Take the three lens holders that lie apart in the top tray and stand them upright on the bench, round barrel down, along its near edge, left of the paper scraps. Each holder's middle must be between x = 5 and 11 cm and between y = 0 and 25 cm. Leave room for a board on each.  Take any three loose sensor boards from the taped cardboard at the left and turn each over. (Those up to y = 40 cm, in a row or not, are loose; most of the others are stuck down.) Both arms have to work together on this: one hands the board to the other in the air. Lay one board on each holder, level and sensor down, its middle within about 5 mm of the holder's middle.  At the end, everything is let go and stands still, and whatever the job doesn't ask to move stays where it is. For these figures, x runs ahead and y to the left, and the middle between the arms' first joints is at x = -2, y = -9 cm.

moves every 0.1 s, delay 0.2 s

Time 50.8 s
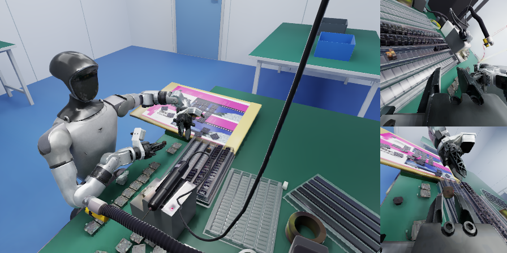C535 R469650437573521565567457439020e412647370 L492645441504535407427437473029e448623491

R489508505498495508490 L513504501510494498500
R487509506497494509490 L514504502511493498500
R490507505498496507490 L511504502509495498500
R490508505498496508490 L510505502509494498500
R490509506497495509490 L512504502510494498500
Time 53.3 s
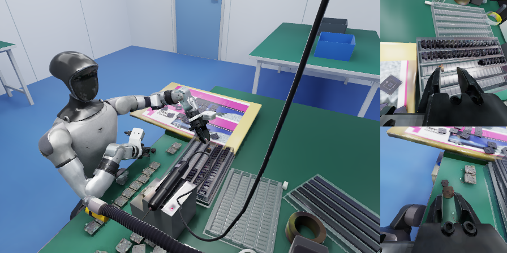C535 R450666447528559575595492471020e419645375 L516652443542575449442479421029e460622481

R499505501499499503490 L504503501504498498500
R499506501499499503490 L505502501504498498500
R498506501499498503490 L504502501504498498500
R498505501499498504490 L505501501504498498500
R499505501499499504490 L504503501504498499500
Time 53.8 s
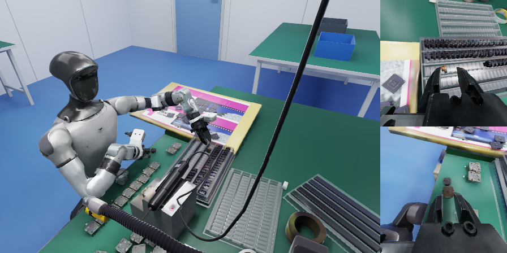C535 R449668447524562575596495473020e420645376 L517653443545577454445483418029e461622480

R499505501499499504490e499502504 L504502500504498499500e502495499
R499506501499499503490 L504503502504498499500e502495500
R501505500499499502490 L504502501503498498500
R502506499499500502490 L505502500503498498500
R501504500 L504500499502499498500
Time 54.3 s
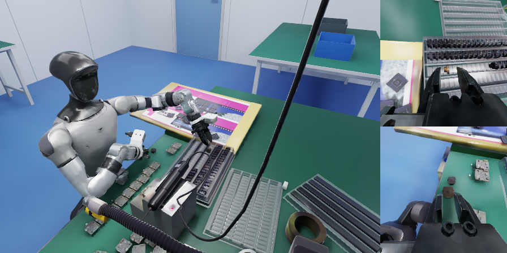C535 R447670448518564575597500477020e420645377 L518655444547579460447488416029e462622479

R501502500 L502499499
R502501500
R502501500
R502501500
R502501499
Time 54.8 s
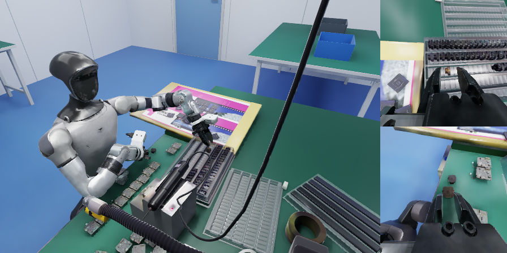C535 R447671448517564575597502477020e420645377 L519655444548579462448490415029e462622479

hold
hold
hold
hold
hold
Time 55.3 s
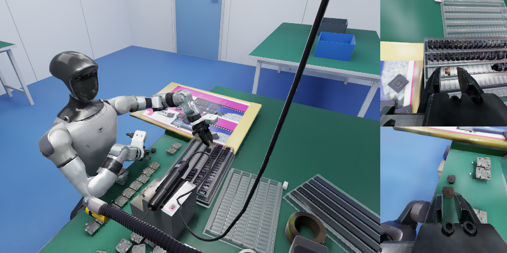C535 R448671448517564575597502477020e420645377 L519655444548579462448491415029e462622479

R500504500 L500506500502500502500
R500508500 L500512500503500504500
R500512500 L499518501503500506500
R499513500 L498520502503500506500
R499512501 L498520502504500506500
R499508501 L499514501503500504500
R499507501 L500510501
